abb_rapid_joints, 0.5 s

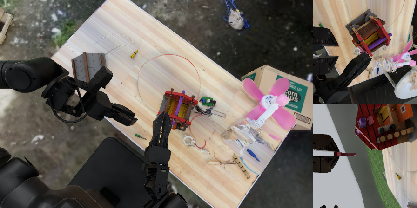R joints -5 -33 31 -147 118 -31 49, 423 18 277, 87 47 -16, -40 86 32, 10. L joints -158 77 -146 -133 161 41 29, 341 102 307, 22 -62 -75, -32 -77 55, 21. Camera 342 -12 985, 14 11 -98, 62 -78 0
T_ROB_R: MoveAbsJ [-4.8,-33.4,31.3,-147.2,117.8,-31.2,48.9], vmax, fine, tool0;
T_ROB_R: g_MoveTo 9.5;
T_ROB_L: MoveAbsJ [-158.4,76.7,-145.7,-133.1,160.6,40.6,29.0], vmax, fine, tool0;
T_ROB_L: g_MoveTo 21.4;

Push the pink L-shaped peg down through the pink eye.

T_ROB_R: MoveAbsJ [-4.5,-39.9,36.6,-149.0,135.7,-28.3,50.1], vmax, fine, tool0;
T_ROB_R: g_MoveTo 0.0;
T_ROB_L: MoveAbsJ [-158.3,76.7,-145.6,-133.1,160.6,40.4,29.0], vmax, fine, tool0;
T_ROB_L: g_MoveTo 22.2;
